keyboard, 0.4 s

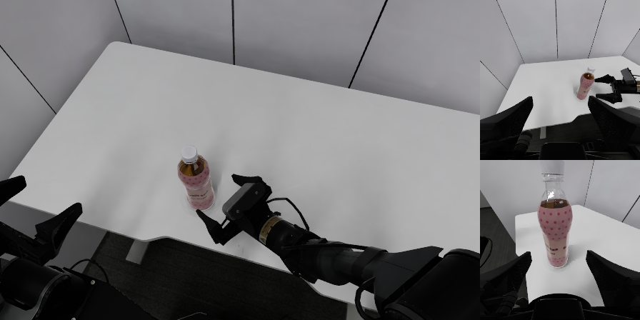R -41 587 253, -70 34 62, 67 1 75, 99. L -289 418 178, 37 43 82, 91 1 -41, 99. Camera 696, 0 86 50, 100 0 0

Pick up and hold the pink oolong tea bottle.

R> a34 f13 w22
